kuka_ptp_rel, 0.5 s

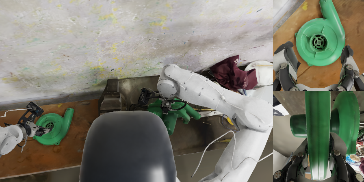R joints 13 -50 -15 -96 7 -15 87, 374 -181 201, -17 -3 -98, 93 -33 -16, 32. L joints 41 3 -13 -104 22 -18 -17, 365 420 131, 46 -30 -84, -59 -80 -4, 90. Camera 56 -31 1208, 39 -2 -92, -6 -100 -1

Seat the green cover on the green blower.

R: PTP_REL {A1 4.47, A2 -4.64, A3 -11.23, A4 16.45, A5 21.36, A6 -7.58, A7 0.17}
R: GRIP(0.0)
L: PTP_REL {A1 0.34, A2 -0.36, A3 0.51, A4 0.98, A5 0.11, A6 -0.18, A7 0.95}
L: GRIP(90.0)
